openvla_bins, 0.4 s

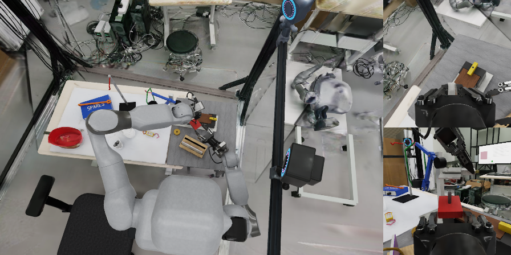R 39 -2 1234, -63 -64 43, 77 -58 26, 52. L 52 -105 1182, 33 -13 93, 45 89 -3, 16. Camera 1294, 1 -36 -93

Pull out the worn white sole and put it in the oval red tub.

128 128 128 128 128 128 30 51 144 115 142 130 186 0
